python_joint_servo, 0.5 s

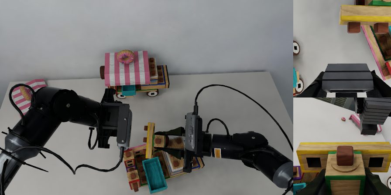R joints 18 73 -36 -89 -51 37, 235 -40 227, 27 90 -35, 91 -12 40, 31. L joints -27 83 -81 -23 66 79, 280 63 264, 22 -49 -85, -94 13 -32, 38. Camera 14 15 800, 54 -3 -84, -5 -100 0
right.servo_j([0.306, 1.282, -0.632, -1.561, -0.896, 0.644])
right.gripper.move(0.031)
left.servo_j([-0.465, 1.455, -1.410, -0.393, 1.146, 1.380])
left.gripper.move(0.038)

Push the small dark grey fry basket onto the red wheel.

right.gripper.move(0.000)
left.servo_j([-0.514, 1.396, -1.486, -0.639, 1.147, 1.506])
left.gripper.move(0.000)
